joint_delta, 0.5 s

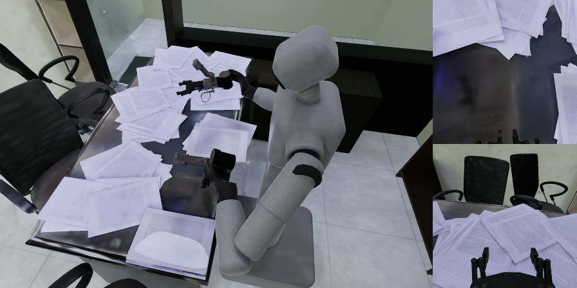R joints 1 26 19 -89 16 21 26, 559 -429 166, 96 11 -25, 12 -99 4, 71. L joints -41 46 74 -125 -123 7 73, 322 56 72, 35 -25 -90, 4 -96 28, 17. Camera 157 676 1005, 12 -66 -74, -98 -19 1

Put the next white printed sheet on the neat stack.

L471354568559528417533499
